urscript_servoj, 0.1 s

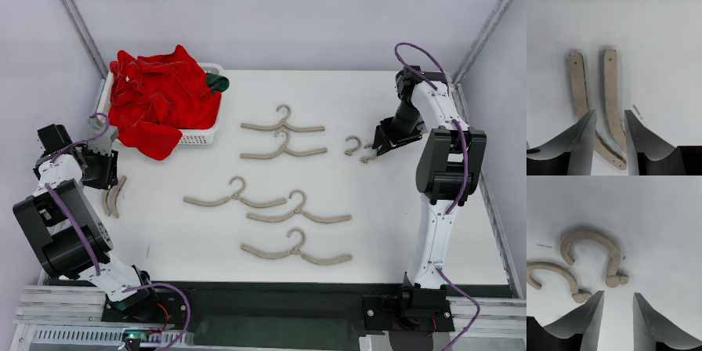R joints -2 131 115 -74 0 70, 433 -287 49, -3 1 -100, -95 -32 2, 24. L joints 32 91 56 -29 25 41, 317 445 62, 55 -14 -82, -25 -97 0, 25. Camera -156 15 947, 48 2 -87, 3 -100 -1
servoj([-0.0306, 2.2949, 2.0009, -1.2833, -0.0076, 1.2172]) # right
rq_move(187) # right
servoj([0.5570, 1.5893, 0.9817, -0.5012, 0.4401, 0.7100]) # left
rq_move(185) # left

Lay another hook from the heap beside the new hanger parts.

servoj([-0.0266, 2.2886, 1.9188, -1.1980, -0.0059, 1.2534]) # right
rq_move(188) # left
